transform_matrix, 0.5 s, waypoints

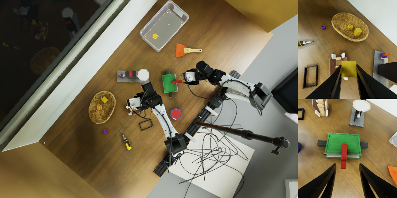R 270 -151 103, 53 50 -68, 73 -68 7, 49. L 415 177 169, 46 50 -73, 80 -60 9, 28. Camera 314 157 1424, 4 -5 -100, -77 -64 0
right matrix: 0.425 0.731 0.533 0.270 0.538 -0.678 0.501 -0.151 0.728 0.074 -0.682 0.103; gripper: 0.049
left matrix: 0.395 0.797 0.458 0.415 0.626 -0.598 0.501 0.177 0.673 0.089 -0.735 0.169; gripper: 0.028

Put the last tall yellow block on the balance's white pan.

right matrix: 0.424 0.732 0.534 0.270 0.537 -0.678 0.502 -0.151 0.729 0.073 -0.680 0.104; gripper: 0.050
left matrix: 0.702 0.277 0.656 0.457 0.214 -0.961 0.176 0.053 0.680 0.017 -0.733 0.173; gripper: 0.000
